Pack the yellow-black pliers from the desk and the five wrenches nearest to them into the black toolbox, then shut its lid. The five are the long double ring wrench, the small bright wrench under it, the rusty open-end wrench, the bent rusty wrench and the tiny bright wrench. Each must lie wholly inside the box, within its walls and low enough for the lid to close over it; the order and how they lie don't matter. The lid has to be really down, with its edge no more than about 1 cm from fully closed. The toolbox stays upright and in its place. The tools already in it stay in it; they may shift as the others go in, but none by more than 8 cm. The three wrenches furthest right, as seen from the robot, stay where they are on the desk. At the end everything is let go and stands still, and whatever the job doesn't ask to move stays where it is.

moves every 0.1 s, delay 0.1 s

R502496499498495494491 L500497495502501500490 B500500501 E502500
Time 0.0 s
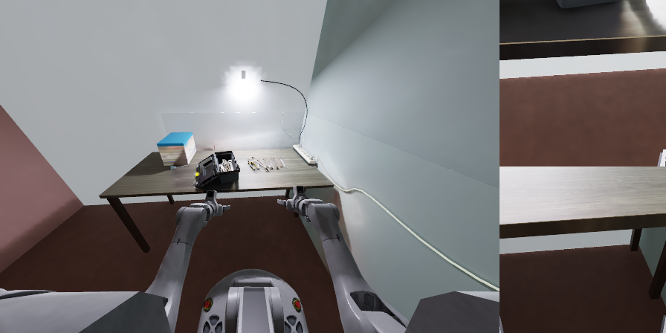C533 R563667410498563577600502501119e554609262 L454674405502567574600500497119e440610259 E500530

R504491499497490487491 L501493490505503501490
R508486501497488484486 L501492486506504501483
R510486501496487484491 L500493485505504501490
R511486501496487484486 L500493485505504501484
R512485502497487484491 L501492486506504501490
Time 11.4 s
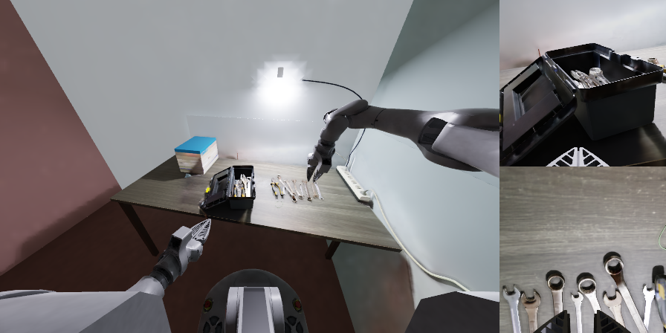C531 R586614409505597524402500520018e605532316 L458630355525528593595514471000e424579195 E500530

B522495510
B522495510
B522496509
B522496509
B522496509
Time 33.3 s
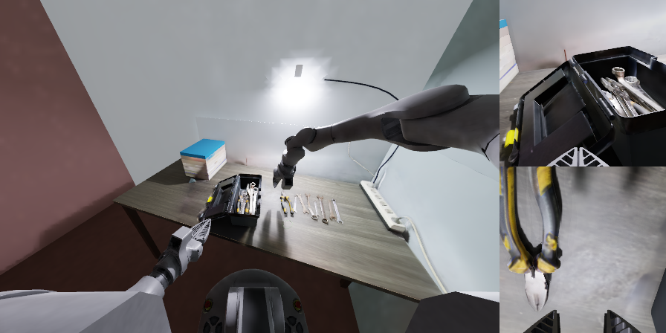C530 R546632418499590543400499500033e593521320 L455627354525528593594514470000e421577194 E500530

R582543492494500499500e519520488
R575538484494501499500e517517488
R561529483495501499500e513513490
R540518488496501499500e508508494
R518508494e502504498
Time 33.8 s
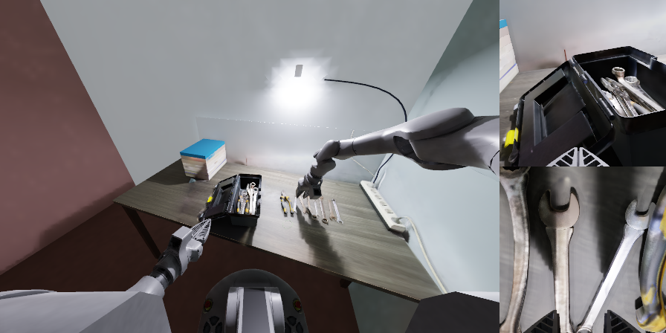C530 R580649413499594535400500500033e601528315 L455627354525528593594514470000e421577194 E500530

R506503498
R503503499
R503503499
R503503499
R502501500
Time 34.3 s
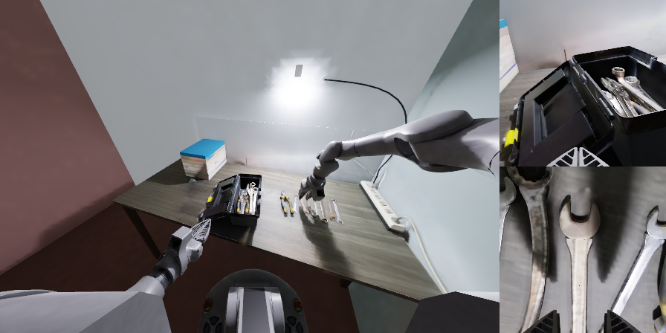C530 R582650412500594534400500500033e601529315 L455627354525528593594514470000e421577194 E500530

hold
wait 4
R500506501
R499511501
R498514501
R498514502
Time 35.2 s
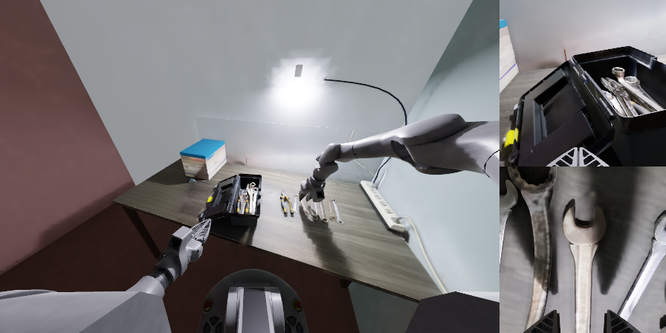C530 R583653412501594533400501500033e600531315 L455627354525528593594514470000e421577194 E500530

R499511502
R499508502
R499504502
R498501502
R498500502
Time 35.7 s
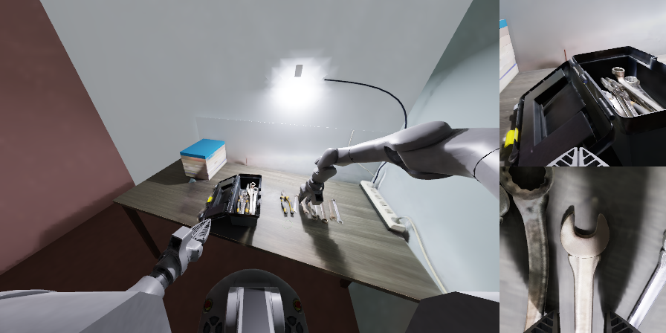C530 R583657412501594533400501500033e598534315 L455627354525528593594514470000e421577194 E500530

R498500502
R499501502
R499501502
R499501502501500500495
R499501502501500500495
R499501501500500500495
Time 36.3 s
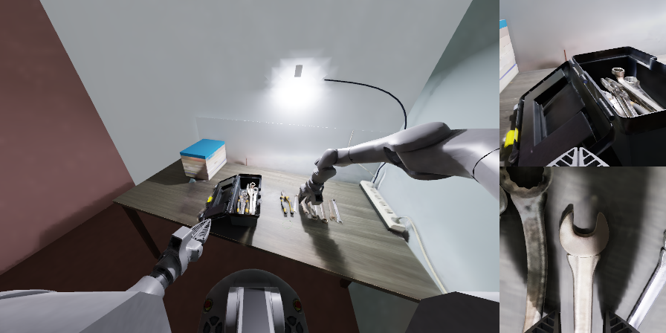C530 R583658413501594534400501500030e598535316 L455627354525528593594514470000e421577194 E500530

R500502500
R500502499500500500490
R500502499500500500490
R500501499500500500477
R499500499500500500479
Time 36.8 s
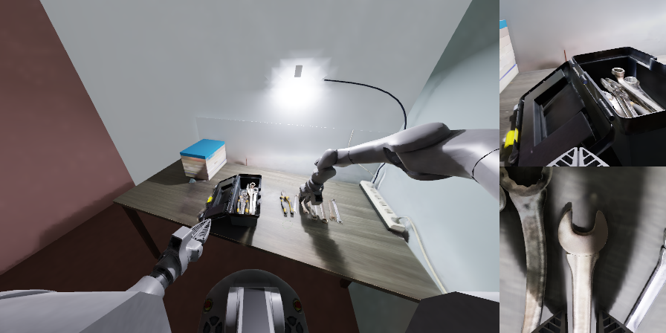C530 R583658413500594534400500500021e598535315 L455627354525528593594514470000e421577194 E500530

R499497499500500500480
R499494499500500500480
R499488500500500500480
R499483501
R499478501
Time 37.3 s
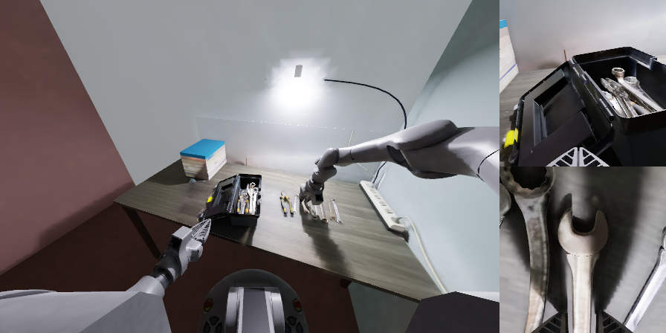C530 R583656412501594534400501500021e600533315 L455627354525528593594514470000e421577194 E500530

R498475501
R498483502
R498492502
R498497500
R498497500
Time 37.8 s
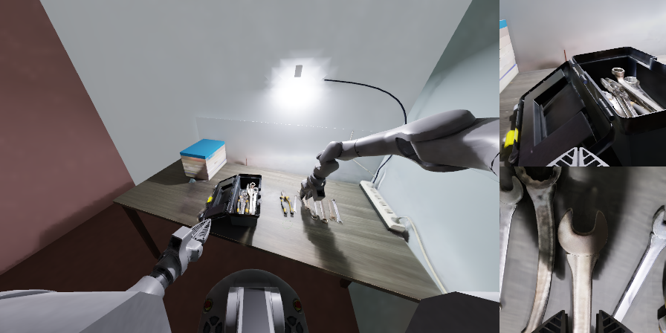C530 R583649413501594535400501500021e601529314 L455627354525528593594514470000e421577194 E500530

R498498501
R498499501
hold
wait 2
R487493500
R475487499
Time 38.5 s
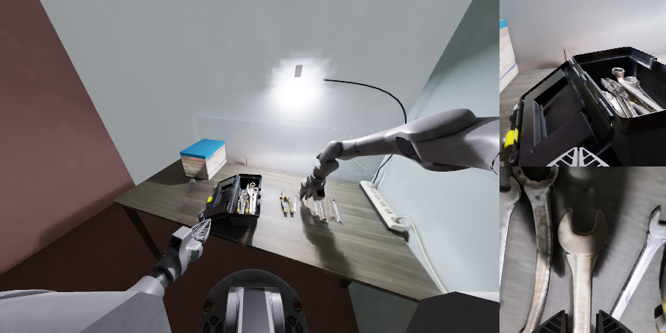C530 R582649412501594534400501500021e601528315 L455627354525528593594514470000e421577194 E500530

R464483499501501501490
R464483500
R464483500502501500490
R464482501503501500490
R463482501
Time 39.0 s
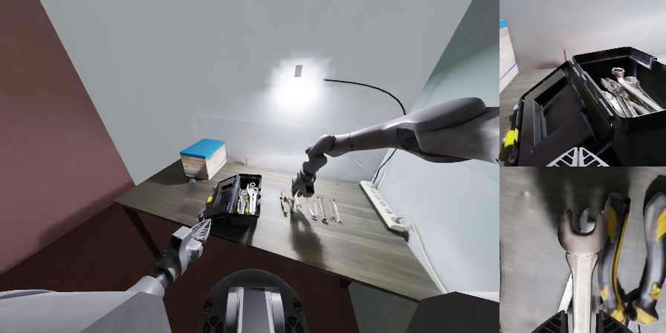C530 R567641411502594535400501503021e600524316 L455627354525528593594514470000e421577194 E500530

R464482500502501501490
R477489501
R477489501501501500490
R471486500501502500490
R462483500502501500490
